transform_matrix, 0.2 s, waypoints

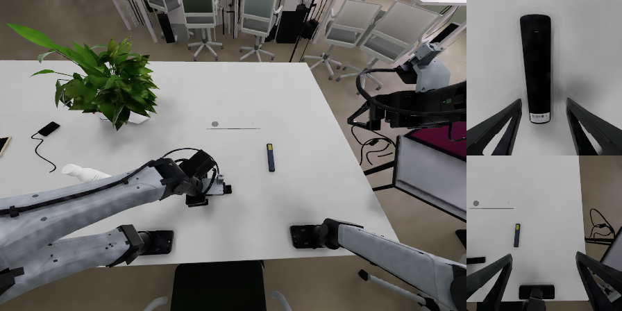R 275 -349 317, 49 1 -87, 3 -100 0, 98. L 162 108 27, 0 -18 -98, -100 -7 1, 67. Camera 61 8 564, 44 -3 -90, -3 -100 2
right matrix: 0.869 0.030 0.494 0.275 0.027 -1.000 0.014 -0.349 0.494 0.001 -0.869 0.317; gripper: 0.098
left matrix: 0.075 -0.997 -0.001 0.162 -0.981 -0.074 -0.180 0.108 0.180 0.015 -0.984 0.027; gripper: 0.067

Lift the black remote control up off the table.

left matrix: 0.077 -0.997 0.013 0.167 -0.978 -0.078 -0.195 0.107 0.195 0.002 -0.981 0.018; gripper: 0.066
